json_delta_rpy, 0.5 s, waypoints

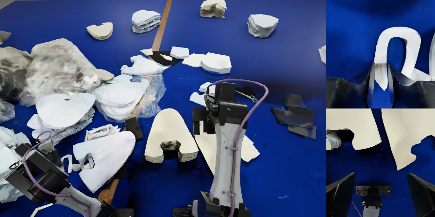R 273 -233 313, 45 -1 -89, 0 -100 0, 87. L 233 517 20, 38 15 -91, 46 -89 4, 21. Camera -49 -56 873, 62 1 -78, 0 -100 -1

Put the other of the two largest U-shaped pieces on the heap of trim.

{"right": {"position": {"x": -0.1, "y": 0.1, "z": 0.2}}, "left": {"position": {"x": 44.3, "y": -4.3, "z": 109.1}, "rotation": {"roll": 0.7, "pitch": -2.1, "yaw": -20.0}, "grip": 0.00}}
